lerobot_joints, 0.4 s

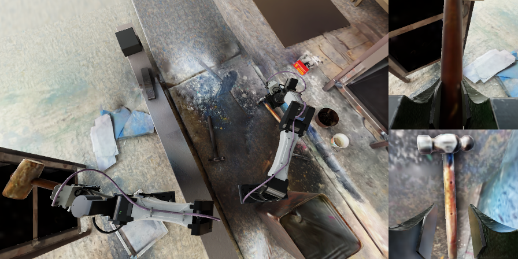R joints -27 173 130 -26 -14 -53, 520 -496 186, 43 5 -90, 45 -88 17, 44. L joints 79 22 19 -14 8 1, 68 487 555, 31 91 -28, 95 -32 2, 24. Camera 40 44 1271, 31 -1 -95, -9 -100 -1
{"right_j1.pos": -26.6, "right_j2.pos": 172.6, "right_j3.pos": 130.4, "right_j4.pos": -25.6, "right_j5.pos": -13.5, "right_j6.pos": -53.1, "right_grip.pos": 50, "left_j1.pos": 79.1, "left_j2.pos": 21.7, "left_j3.pos": 19.3, "left_j4.pos": -13.9, "left_j5.pos": 7.7, "left_j6.pos": 1.2, "left_grip.pos": 27}

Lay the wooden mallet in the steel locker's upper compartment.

{"right_j1.pos": -27.8, "right_j2.pos": 176.0, "right_j3.pos": 131.9, "right_j4.pos": -23.2, "right_j5.pos": -18.1, "right_j6.pos": -55.7, "right_grip.pos": 50, "left_j1.pos": 80.0, "left_j2.pos": 21.0, "left_j3.pos": 18.0, "left_j4.pos": -12.1, "left_j5.pos": -0.3, "left_j6.pos": -0.1, "left_grip.pos": 0}
